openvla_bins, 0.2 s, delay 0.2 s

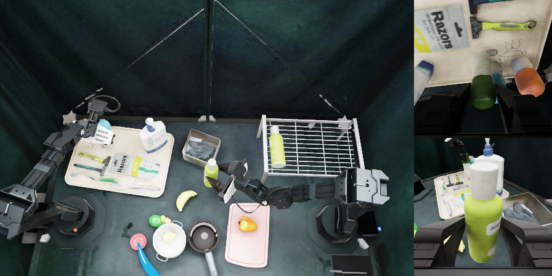R 18 119 1239, -83 -34 44, 53 -71 46, 45. L -383 -9 1318, 11 7 99, -95 -28 13, 37. Camera 1304, 1 -44 -90

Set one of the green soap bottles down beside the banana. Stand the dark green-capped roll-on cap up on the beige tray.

128 131 135 128 128 128 158 128 129 131 128 128 128 124
